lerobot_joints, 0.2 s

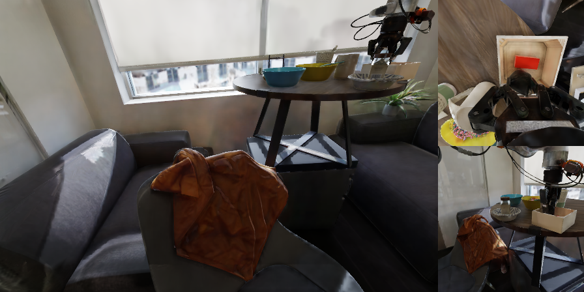R joints -21 36 -30 -68 19 100 -126, 547 -473 60, 1 1 -100, -98 22 -1, 49. Camera 178 519 151, 78 -41 -47, -50 -86 -6
{"j1.pos": -21.0, "j2.pos": 36.0, "j3.pos": -30.5, "j4.pos": -68.0, "j5.pos": 18.7, "j6.pos": 99.9, "j7.pos": -126.0, "grip.pos": 57}

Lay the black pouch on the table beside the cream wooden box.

{"j1.pos": -24.2, "j2.pos": 37.9, "j3.pos": -30.5, "j4.pos": -55.3, "j5.pos": 18.8, "j6.pos": 88.9, "j7.pos": -124.7, "grip.pos": 11}
